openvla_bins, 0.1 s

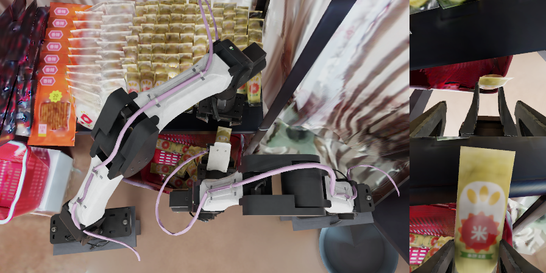R 42 49 879, 14 -63 77, 99 11 -9, 35. L 38 -43 807, -3 42 90, 99 16 -4, 58. Camera 840, 0 -27 -96

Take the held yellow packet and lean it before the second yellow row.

128 126 127 129 129 127 93 130 128 129 127 128 128 164
